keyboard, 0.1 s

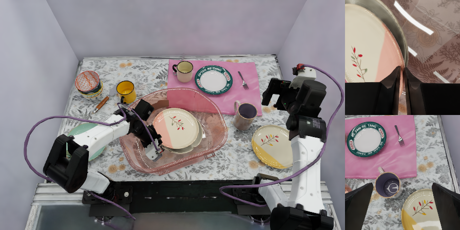R 373 673 483, 7 41 91, 99 8 -11, 91. L -78 882 398, 54 83 -12, -74 40 -54, 5. Camera 958, -2 86 51, 100 2 0

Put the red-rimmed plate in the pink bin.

L> x5
